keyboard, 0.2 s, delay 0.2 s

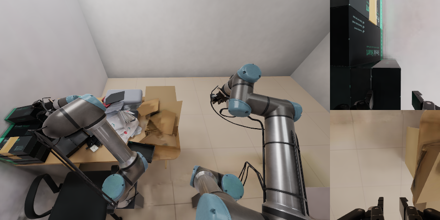R 316 563 533, -2 92 39, -100 -2 0, 28. L -879 708 574, -96 27 -6, -27 -96 -2, 63. Camera 987, 1 77 64, 100 -1 0

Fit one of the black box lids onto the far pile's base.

R> a9 w3 L> a2 f1 l1 x1
